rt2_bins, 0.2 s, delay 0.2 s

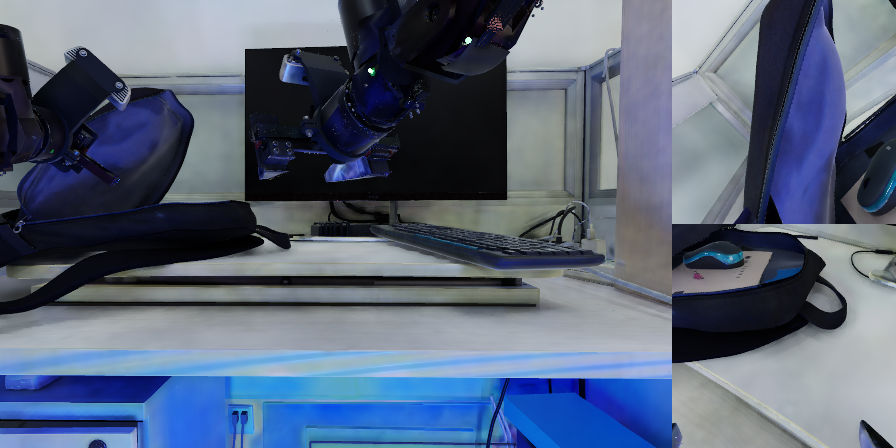R 454 25 171, 78 52 -35, 56 -83 1, 85. L 515 321 227, 97 20 17, 26 -73 -63, 5. Camera -35 -19 131, 100 1 -4, 0 -100 0

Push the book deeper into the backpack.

0 128 128 127 127 128 128 1 129 120 118 157 131 130 255
